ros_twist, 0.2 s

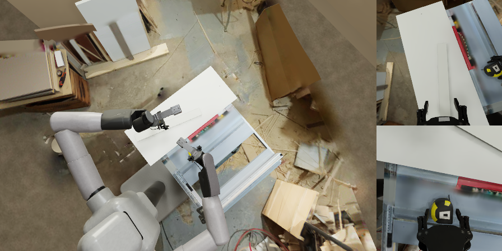R 434 58 29, -3 17 -98, 99 16 0, 70. L 417 310 146, 28 -1 -96, -27 -96 -7, 70. Camera 410 89 1201, 9 10 -99, 78 -63 0

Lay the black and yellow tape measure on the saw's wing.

right_twist: {linear: {x: 0.001, y: 0.003, z: -0.025}, angular: {x: 0.00, y: 0.00, z: 0.00}}
right_gripper: {position: 0.070}
left_twist: {linear: {x: 0.000, y: 0.000, z: 0.000}, angular: {x: 0.00, y: 0.00, z: 0.00}}
left_gripper: {position: 0.070}
